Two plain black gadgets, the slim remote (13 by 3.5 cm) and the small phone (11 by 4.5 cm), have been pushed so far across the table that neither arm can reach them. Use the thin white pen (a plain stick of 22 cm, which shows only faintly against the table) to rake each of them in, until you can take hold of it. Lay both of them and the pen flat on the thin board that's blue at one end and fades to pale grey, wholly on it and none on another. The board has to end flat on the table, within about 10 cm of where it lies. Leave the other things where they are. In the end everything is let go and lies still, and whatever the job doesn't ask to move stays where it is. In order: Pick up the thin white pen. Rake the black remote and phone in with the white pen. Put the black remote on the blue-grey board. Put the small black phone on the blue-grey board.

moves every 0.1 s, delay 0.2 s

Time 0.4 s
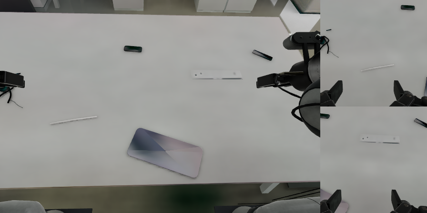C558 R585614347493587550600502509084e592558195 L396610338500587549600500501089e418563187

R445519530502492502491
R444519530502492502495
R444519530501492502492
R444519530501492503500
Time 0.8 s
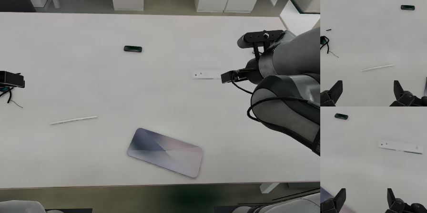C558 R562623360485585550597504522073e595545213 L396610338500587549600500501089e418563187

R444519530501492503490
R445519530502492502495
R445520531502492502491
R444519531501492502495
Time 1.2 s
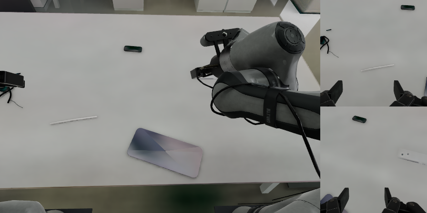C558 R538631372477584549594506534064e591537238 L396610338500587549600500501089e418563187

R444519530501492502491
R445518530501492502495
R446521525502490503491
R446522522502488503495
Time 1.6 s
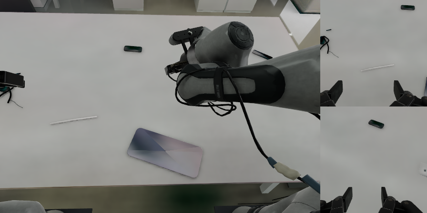C558 R515640385469582548589507545053e580536261 L396610338500587549600500501089e418563187

R447523516502486504492
R446524512502485504500
R449526505503483505494
R449528500504482505500
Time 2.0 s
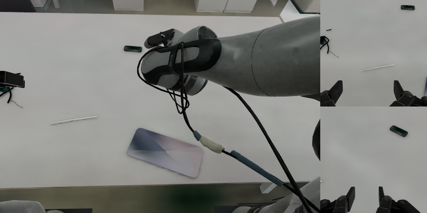C558 R493650392457580543579509561044e566542278 L396610338500587549600500501089e418563187

R450530493504479505500
R450531489504478505500
R452533483504476506500
R453534479504474507500
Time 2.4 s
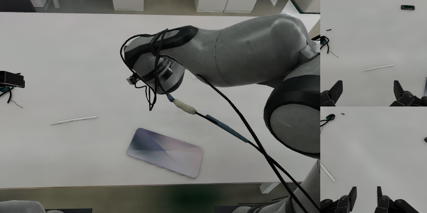C558 R471662391442575532557509582040e559551292 L396610338500587549600500501089e418563187

R454535476504473507500
R454535475505473506500
R454535473505473506500
R454535473504473506500
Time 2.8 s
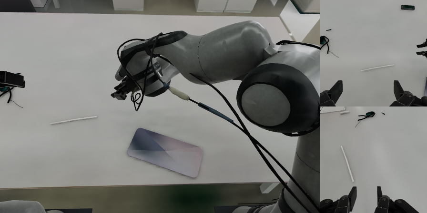C558 R451677381427568510520507598040e555563305 L396610338500587549600500501089e418563187

R465528482503479505500
R474521488503485503500
R487507495502493501500
R495500498
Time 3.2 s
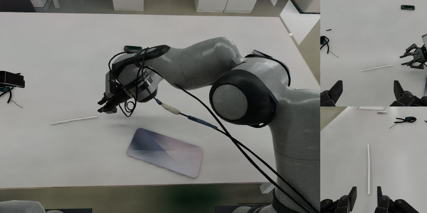C558 R435691371422562487485501599040e550577313 L396610338500587549600500501089e418563187

R502499502
R502500500
hold
hold
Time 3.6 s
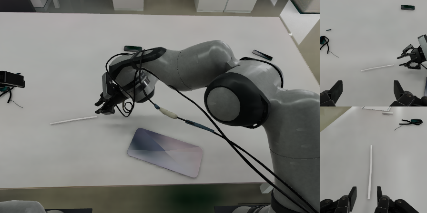C558 R433692370423562485481500598040e548580314 L396610338500587549600500501089e418563187

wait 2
R493512498500500500482
R486525498500500500482
R482532499500500500485
R485529501501501500495
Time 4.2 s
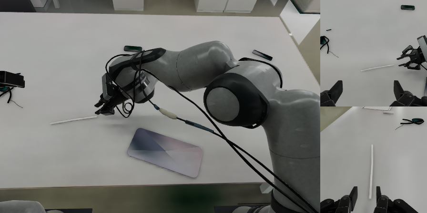C558 R432694369423562485481500598032e547582314 L396610338500587549600500501089e418563187

R491516503
R495511502
R496508501
R497507502
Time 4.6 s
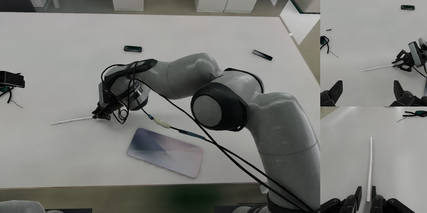C558 R427705368423562485481500598022e543591316 L396610338500587549600500501089e418563187

R498505502
R499504501
R499504501
R499504501
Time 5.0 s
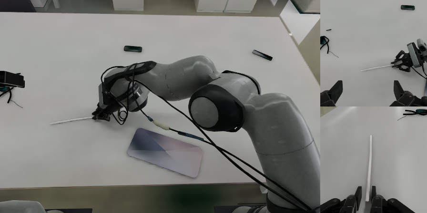C558 R426707369423562485481500598022e542593316 L396610338500587549600500501089e418563187

R499504501500500500478
R500504501500500500478
R500503501500500500481
R500503502500500500491
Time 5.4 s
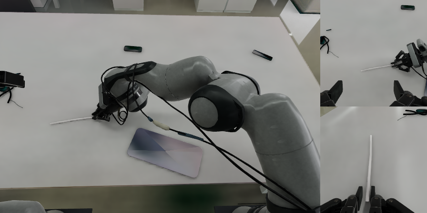C558 R426707368423562485481500598014e542594317 L396610338500587549600500501089e418563187

R501491501500500500495
R501479501500500500495
R501470500500500500495
R501471499
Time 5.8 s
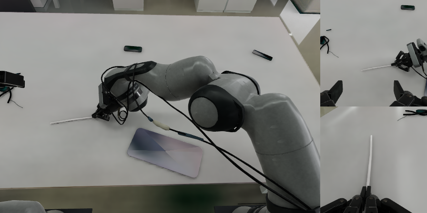C558 R426706369423562485481500598005e543593316 L396610338500587549600500501089e418563187

R501487498
R501498499
hold
hold
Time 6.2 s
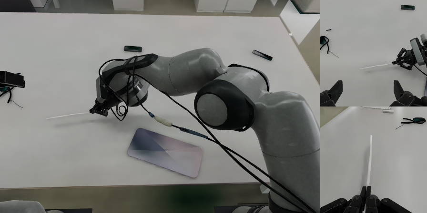C558 R426697369423562485481500598005e544586315 L396610338500587549600500501089e418563187

R500498501
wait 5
R514498505499504499495
R528497511498508498495
R548494519497513497495
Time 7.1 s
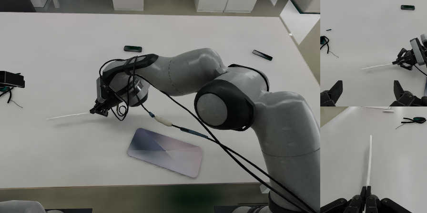C558 R427697369423562485482500598005e545586315 L396610338500587549600500501089e418563187

R557493522496515497495
R562493523496516497495
R560493521496516498495
R559493522496516497495
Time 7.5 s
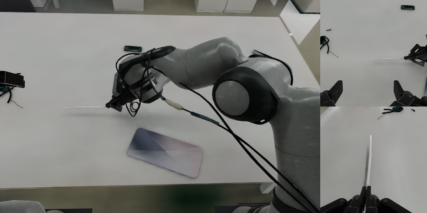C558 R447695378424565497501506600005e554577315 L396610338500587549600500501089e418563187

R559494522496516497495
R558493523496516497495
R559493523496516497495
R559494523496516496495
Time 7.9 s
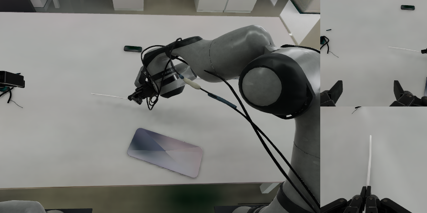C558 R472692388427568511525511596005e565568313 L396610338500587549600500501089e418563187

R559493523496516496495
R559494522496516497495
R559493523496516497495
R560493523496516497495
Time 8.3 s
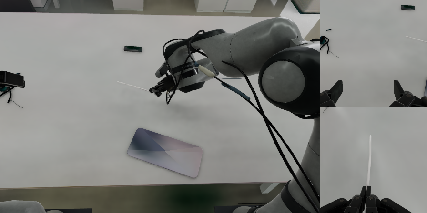C558 R498689397435573523548515586005e572561309 L396610338500587549600500501089e418563187

R558493523496515496495
R558494523495515497495
R559494524495516497495
R560494524496516497495
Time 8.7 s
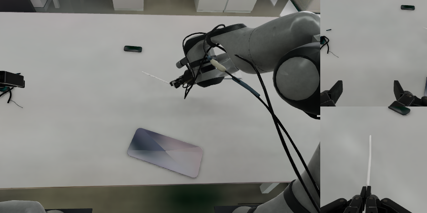C558 R524686407445577533568517572005e577557306 L396610338500587549600500501089e418563187

R558493524496516496495
R557493524496516496495
R558493525495516496495
R559494524495516497495
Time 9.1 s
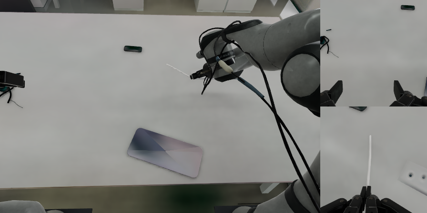C558 R550684417458581540583518552005e580556305 L396610338500587549600500501089e418563187

R559494525496515497495
R559495526496515497495
R558494526495516496495
R557493526495516496495
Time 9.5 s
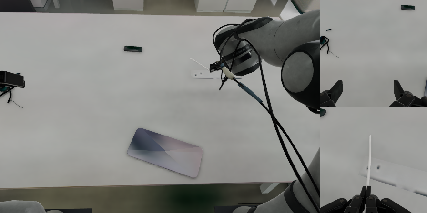C558 R576681426471586543594517530005e582557307 L396610338500587549600500501089e418563187

R557493526496516496495
R559494526496516497495
R560494526495516497495
R559493527495515496495
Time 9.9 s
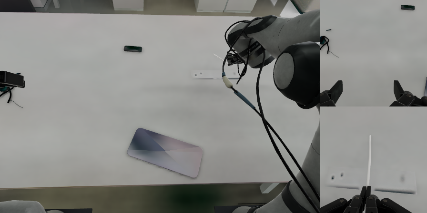C558 R601678436486589543599513505005e584562311 L396610338500587549600500501089e418563187

R558493527496516496495
R558493527496516496495
R559493526495516496495
R559492527495516497495
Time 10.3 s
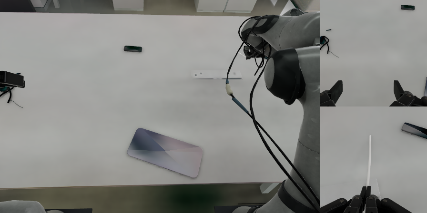C558 R627676445500592539598508481005e587571319 L396610338500587549600500501089e418563187

R558492527496515497495
R545493523497511497495
R532494518497508498495
R512496510499504499495
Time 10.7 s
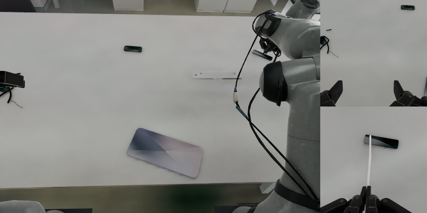C558 R652673454512594531591502459005e594587326 L396610338500587549600500501089e418563187

R502497505
R497499502
R496498502
hold
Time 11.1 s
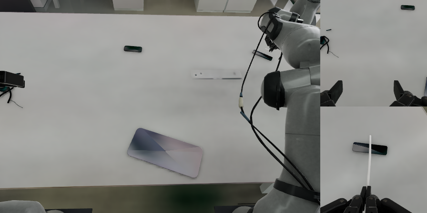C558 R659673457515595529589500454005e600596328 L396610338500587549600500501089e418563187

hold
hold
hold
hold
hold
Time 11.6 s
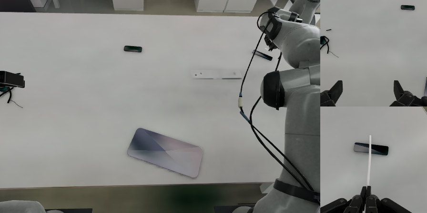C558 R658672457515595529589500454005e600597329 L396610338500587549600500501089e418563187

hold
R499510502499500501495
R498520503498500501495
R497520499497500501495
R497512495
R491499481496500502495
R486498471495500503495
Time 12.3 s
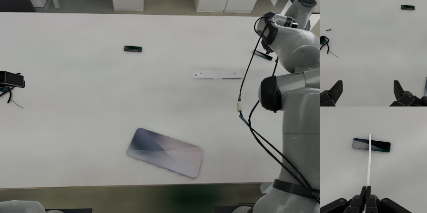C558 R657679457514595527589500454005e601600329 L396610338500587549600500501089e418563187

R482497462494500504495
R482497460493500503495
R482497458492500503495
R481497459492499503495
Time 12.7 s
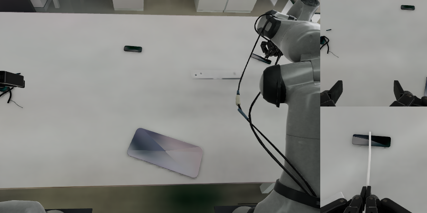C558 R651678446510598520589501454005e595587326 L396610338500587549600500501089e418563187

R481497458493499503495
R482497459493500503495
R482497459492500503495
R482497459492500504495
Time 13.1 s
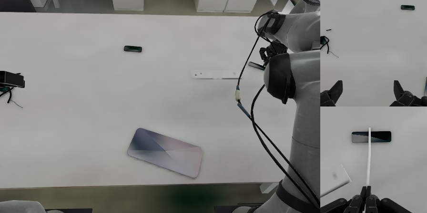C558 R643676429505599509589500454005e589574320 L396610338500587549600500501089e418563187

R484497463493500503495
R485497468494500502495
R492499483497499501495
R497500495
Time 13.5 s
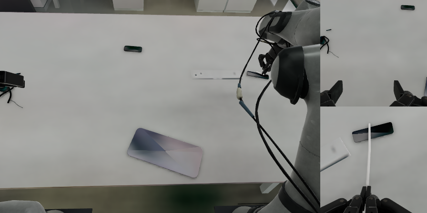C558 R636675414499600499588500453005e586565314 L396610338500587549600500501089e418563187

R502501500
hold
hold
hold
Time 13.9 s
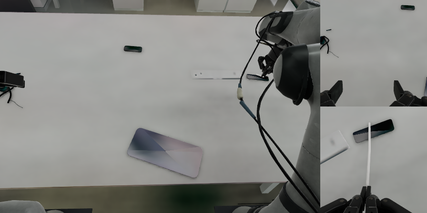C558 R634674411499600498589500454005e586562312 L396610338500587549600500501089e417562188

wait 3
R499486500 L507505514501504499500
R499472500 L513510528502508499500
R479473500504490503495 L522518548502512497489
R460487498508481505495 L525520557503514496489
R445504498511476507495 L527520561503515496484
R444506498512474507495 L527520560504515496493
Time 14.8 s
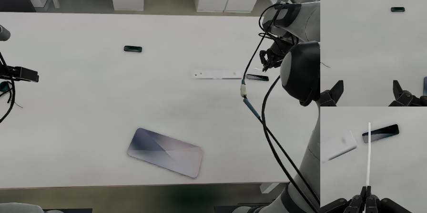C558 R629666412496600502593505464005e586558308 L403615351508586551599498488082e410553199

R444503500512474508495 L527519559504516496487
R443503499512474508495 L526520559504516496493
R442504499512473509495 L526520560503515496487
R444504500512473509495 L527519560503515496493
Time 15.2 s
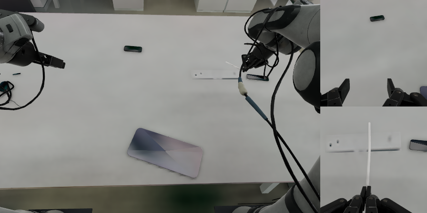C558 R604667413483597514598517505005e584552300 L415624375524583551594495465066e400539228

R444503500512474508495 L527520559504516496487
R443503500512474508495 L526521557504517496493
R442503499512474508495 L527523549504518496487
R444502500512474509495 L529524543504520495493
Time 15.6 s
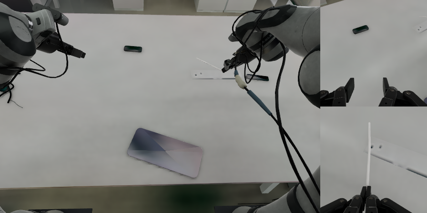C558 R580669413465591520585523547005e584550298 L427633398539579547583493444052e403537259

R444503501512473509495 L530529531505522494494
R443503502512473509495 L531531524506524494500
R443503502512473508495 L533534512506526494500
R443503501512473508495 L536535505506527494500
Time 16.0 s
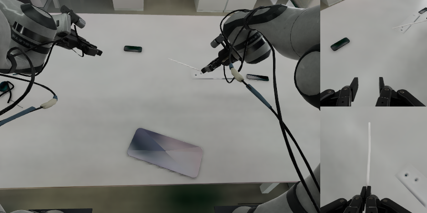C558 R555670413447583517556519581005e583553301 L441645413557573537561492421041e421544283

R444503501511474508495 L535537499507528494500
R445503501511474508495 L535538498507528494500
R457502502508480507495 L528530498505523495500
R468501502506485505495 L520522501503517496500
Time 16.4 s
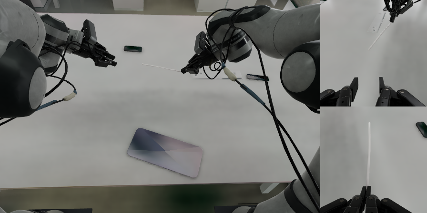C558 R531672413433574507517507598005e582559308 L456660412574565515523497403041e427555300

R487500501503492502495 L509507501502508498500
R497499500
R503499499 L498498499
hold
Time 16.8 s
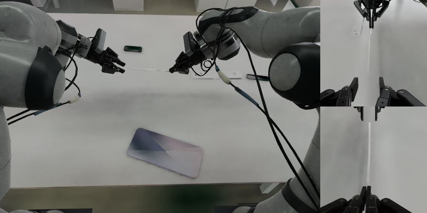C558 R519673414428570499499500600005e581564313 L463668412579561502502500400041e428565309

hold
hold
hold
hold
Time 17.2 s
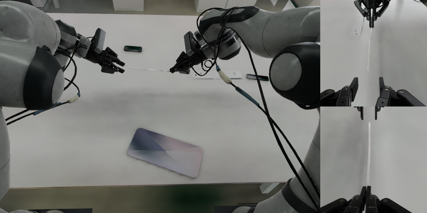C558 R520672414428570499499500600005e582564313 L463668412579561502503500400041e428564309

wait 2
L516501502500500500488
L531502503500500500488
L535503504500500501485
L526504504500499500494
L509502503499499499472
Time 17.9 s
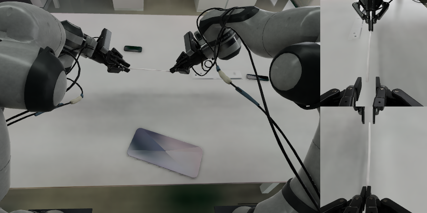C558 R520672414428570499499500600005e582564313 L471668412579562502502500400029e430564308

L502501503500500499478
L499499502500500500481
L500500501500500500491
L500500500500500500495
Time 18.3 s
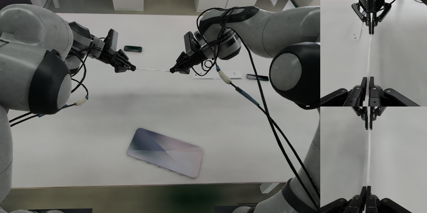C558 R520672414429570499499500600005e581564313 L475669412579562502503500400008e432565308

L500500500500500500495
R500500501500500500531 L500500500500500500495
R500500501500500500531
R500500500500500500529 L500500500
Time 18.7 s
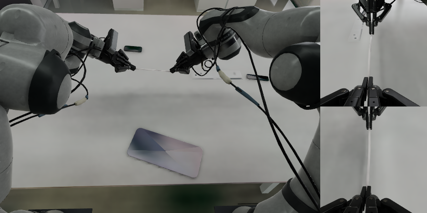C558 R520672414428570499499500600006e581564313 L475669412579562502503500400006e432565308

R499500500500500500520 L500500500
R514497501500500500511 L487499501499499500495
R529495502 L474498502
R546497504500501497500 L475498515496489504495
